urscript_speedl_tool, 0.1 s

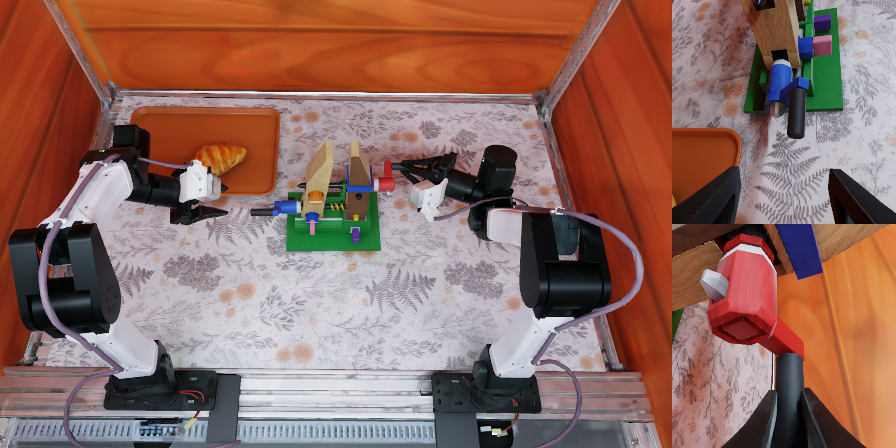R 166 794 563, -85 17 49, 1 -94 35, 14. L -203 800 482, 77 61 19, 7 21 -97, 46. Camera 957, 2 88 48, 100 -3 0

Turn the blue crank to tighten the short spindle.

speedl(in_tool([0.000, 0.000, 0.000, 0.00, 0.00, 0.00]), a=5) # right
rq_move(255) # right
speedl(in_tool([0.001, -0.002, 0.043, -0.07, -0.05, 0.06]), a=5) # left
rq_move(130) # left
